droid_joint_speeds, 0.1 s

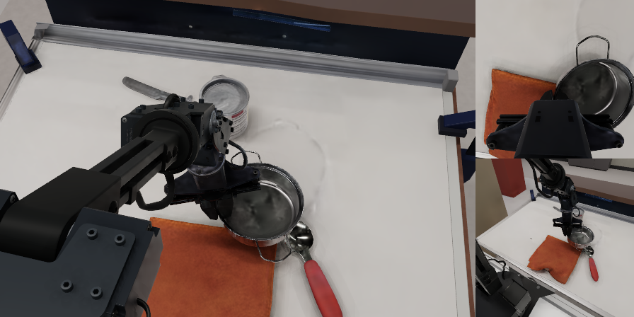R joints -5 5 32 -4 49 -20, 273 -38 63, 3 -10 -99, 28 -95 10, 5. Camera -21 -105 596, 56 9 -83, 15 -99 0

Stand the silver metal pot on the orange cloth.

[0.60, -0.49, 0.73, -0.07, -0.14, 0.64, 1.00]
